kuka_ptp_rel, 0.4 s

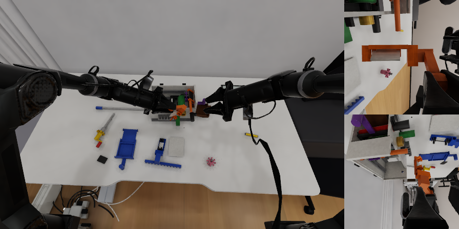R joints 5 110 -60 70 51 50, 364 -115 218, 16 74 -65, -98 18 -3, 38. L joints -14 127 -72 -85 63 47, 362 11 203, -3 -91 -41, -2 -41 91, 14. Camera 22 -2 684, 54 2 -84, 3 -100 0

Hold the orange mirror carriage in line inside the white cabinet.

R: PTP_REL {A1 3.92, A2 2.09, A3 1.78, A4 10.64, A5 -2.61, A6 2.44}
R: GRIP(38.0)
L: PTP_REL {A1 0.02, A2 -0.16, A3 0.07, A4 -0.21, A5 0.15, A6 0.31}
L: GRIP(0.0)
